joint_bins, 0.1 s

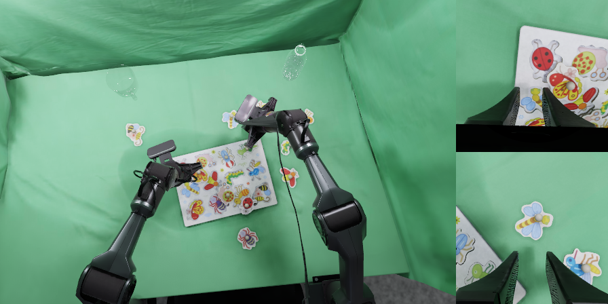R joints 13 136 -114 24 53 -55, 524 -97 62, 28 39 -88, 83 -56 2, 26. L joints -24 116 -84 -1 59 -41, 377 128 52, 1 -7 -100, 26 -96 7, 28. Camera 251 -7 1037, 19 -2 -98, -10 -100 0

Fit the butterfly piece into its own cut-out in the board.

124 135 117 126 128 136 71 130 129 127 120 128 163 72
